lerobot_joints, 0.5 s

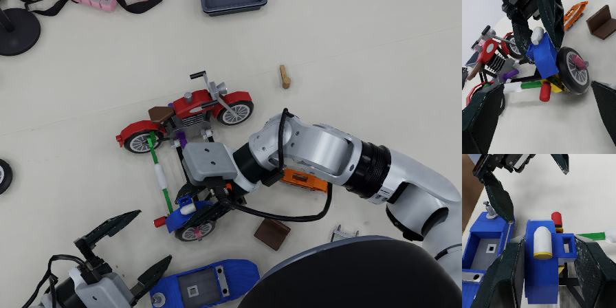R joints -49 -27 41 -4 32 44 52, 226 73 82, -19 85 -49, 97 10 -21, 34. L joints 1 73 -36 6 -14 -57 -13, 203 130 79, 43 -88 -20, -80 -28 -53, 74. Camera 76 54 684, 33 -10 -94, -28 -96 0
{"right_j1.pos": -49.5, "right_j2.pos": -27.0, "right_j3.pos": 41.4, "right_j4.pos": -3.7, "right_j5.pos": 31.5, "right_j6.pos": 43.9, "right_j7.pos": 51.6, "right_grip.pos": 42, "left_j1.pos": 1.0, "left_j2.pos": 72.9, "left_j3.pos": -35.8, "left_j4.pos": 5.6, "left_j5.pos": -14.3, "left_j6.pos": -57.5, "left_j7.pos": -13.4, "left_grip.pos": 90}

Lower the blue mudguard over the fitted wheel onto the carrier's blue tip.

{"right_j1.pos": -48.7, "right_j2.pos": -26.9, "right_j3.pos": 42.0, "right_j4.pos": -3.4, "right_j5.pos": 31.1, "right_j6.pos": 43.2, "right_j7.pos": 51.7, "right_grip.pos": 28, "left_j1.pos": 1.0, "left_j2.pos": 72.9, "left_j3.pos": -35.8, "left_j4.pos": 5.6, "left_j5.pos": -14.3, "left_j6.pos": -57.5, "left_j7.pos": -13.4, "left_grip.pos": 90}
